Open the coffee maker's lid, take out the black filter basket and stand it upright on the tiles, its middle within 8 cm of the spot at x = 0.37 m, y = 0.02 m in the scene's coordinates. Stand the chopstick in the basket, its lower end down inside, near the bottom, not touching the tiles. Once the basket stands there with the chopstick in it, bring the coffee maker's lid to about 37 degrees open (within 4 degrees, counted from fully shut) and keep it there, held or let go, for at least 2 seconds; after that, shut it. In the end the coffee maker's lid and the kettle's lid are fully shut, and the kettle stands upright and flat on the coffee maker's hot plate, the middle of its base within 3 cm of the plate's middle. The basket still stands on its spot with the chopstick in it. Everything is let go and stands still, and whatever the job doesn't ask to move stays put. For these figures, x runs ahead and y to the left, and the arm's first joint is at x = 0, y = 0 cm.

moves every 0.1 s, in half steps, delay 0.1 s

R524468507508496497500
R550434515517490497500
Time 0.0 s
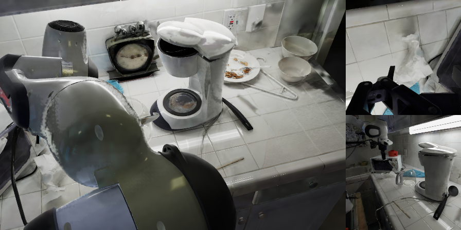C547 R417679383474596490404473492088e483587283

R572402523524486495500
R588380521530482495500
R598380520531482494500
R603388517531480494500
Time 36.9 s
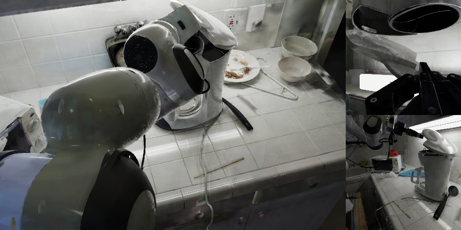C547 R500629450525538589404498527000e463588291

R527468526493496499500
R524472524494496497500
R516480521494496497500
R509490517496496499500
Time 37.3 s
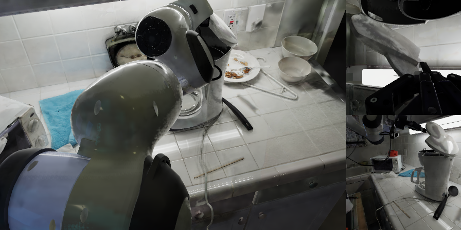C547 R505622452524539589404499527000e471587290

R500498514494496500500
R500498511
R492516500493504502500
R483532489489512503500
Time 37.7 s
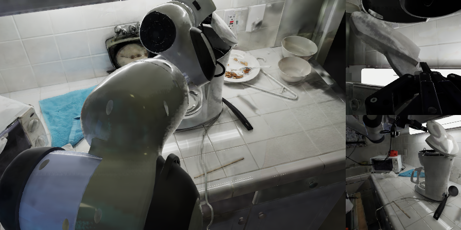C547 R506622453524540589403499526000e473587290

R476554476485522507514
R470568462480530509512
R487566462478536512509
R507560467476540510500
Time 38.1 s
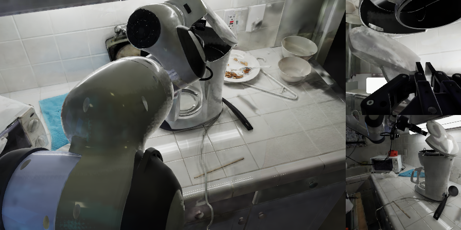C547 R503628453530546584406497535012e468587291

R527554476475544512500
R537546491475544512500
R535542501476542513500
R530540509479538513500
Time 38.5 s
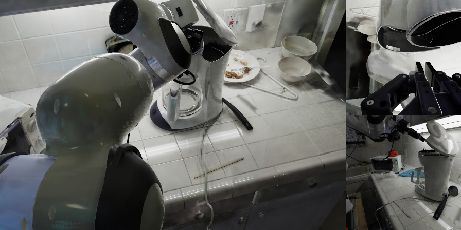C547 R507636449544557569416498555012e464588292

R520538514483528512500
R509538514485522510500
R502538513487516507500
R496536510490512507500
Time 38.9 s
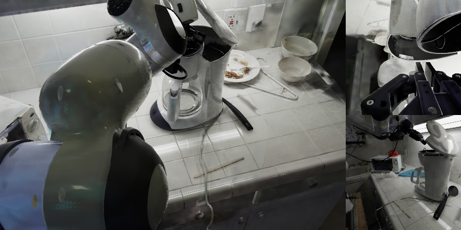C547 R511640450550564558426498567012e465588297

R493534507492510506500
R493532504490508504500
R494532503490508504500
R493530502492508503500
